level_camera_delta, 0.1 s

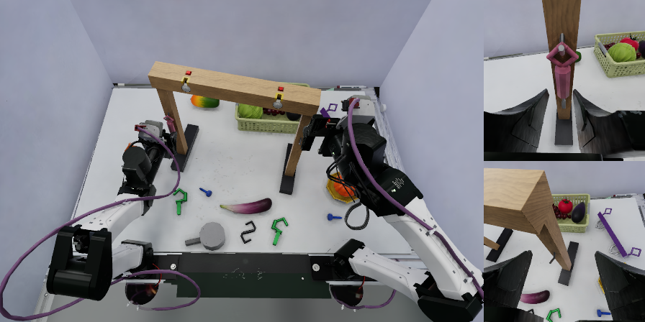R 215 592 443, -9 24 97, 99 14 6, 92. L -221 748 544, 22 -1 98, 98 0 -22, 36. Camera 944, 1 86 51, 100 -1 0

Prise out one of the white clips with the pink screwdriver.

R500500500 L504500508500500500499
